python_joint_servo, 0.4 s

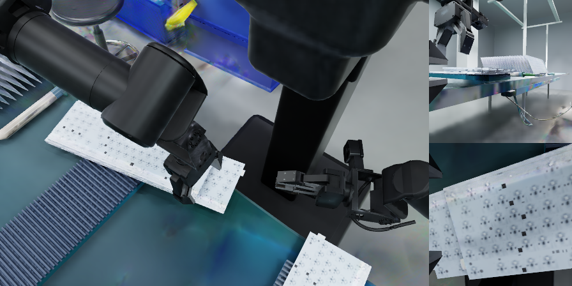R joints -76 -29 103 -121 91 -70 16, 205 -48 53, -14 15 -98, -99 0 14, 80. L joints 31 50 -43 -98 -90 -5 49, 83 76 16, 43 -90 -1, -1 0 -100, 17. Camera 446 166 706, -43 -33 -84, -61 80 0
right.servo_j([-1.321, -0.497, 1.798, -2.118, 1.593, -1.229, 0.279])
right.gripper.move(0.080)
left.servo_j([0.536, 0.871, -0.755, -1.712, -1.569, -0.079, 0.856])
left.gripper.move(0.017)

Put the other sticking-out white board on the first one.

right.servo_j([-1.356, -0.490, 1.837, -2.119, 1.576, -1.193, 0.282])
right.gripper.move(0.081)
left.servo_j([0.340, 0.732, -0.828, -1.684, -1.628, -0.227, 0.709])
left.gripper.move(0.018)
